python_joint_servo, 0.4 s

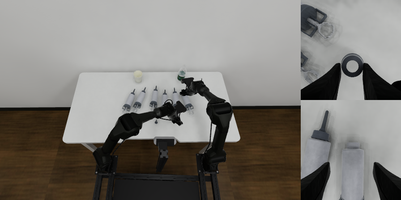R joints 11 118 -82 0 39 -3, 460 -226 78, 31 7 -95, 21 -98 0, 60. L joints -56 126 -96 0 45 0, 266 -125 79, 14 -29 -95, -84 -54 3, 32. Camera -164 45 1079, 50 -1 -87, -1 -100 0
right.servo_j([0.192, 2.066, -1.438, -0.004, 0.684, -0.050])
right.gripper.move(0.060)
left.servo_j([-0.976, 2.193, -1.676, 0.005, 0.794, -0.008])
left.gripper.move(0.032)

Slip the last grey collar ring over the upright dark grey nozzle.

right.gripper.move(0.061)
left.servo_j([-0.900, 1.964, -1.276, 0.011, 0.590, -0.017])
left.gripper.move(0.021)
